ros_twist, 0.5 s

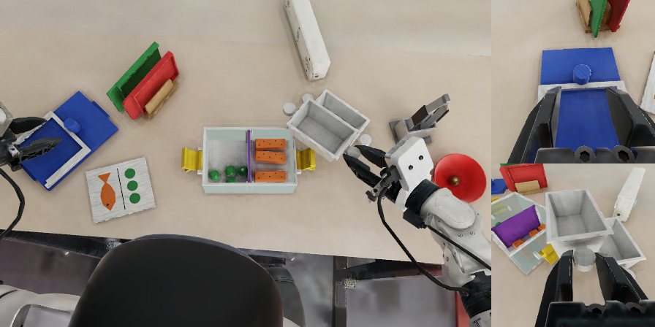R 303 -161 88, 56 73 -41, 79 -62 -3, 20. L 272 345 53, 64 -50 -59, -61 -79 0, 41. Camera 76 -27 682, 30 5 -95, 17 -99 0

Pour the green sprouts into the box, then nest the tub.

right_twist: {linear: {x: 0.002, y: -0.002, z: 0.000}, angular: {x: 0.00, y: 0.00, z: 0.00}}
right_gripper: {position: 0.000}
left_twist: {linear: {x: 0.000, y: 0.000, z: 0.000}, angular: {x: 0.00, y: 0.00, z: 0.00}}
left_gripper: {position: 0.042}
